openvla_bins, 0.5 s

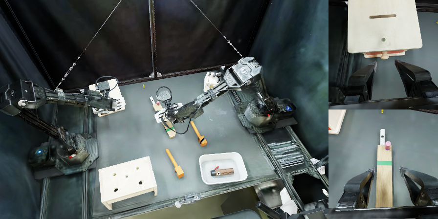R -5 10 1075, -32 -11 94, 88 -39 26, 57. L -282 -7 1049, -22 2 97, 94 -28 22, 42. Camera 905, -1 -61 -79

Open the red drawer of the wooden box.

122 125 136 130 129 136 248 128 128 128 128 128 128 176
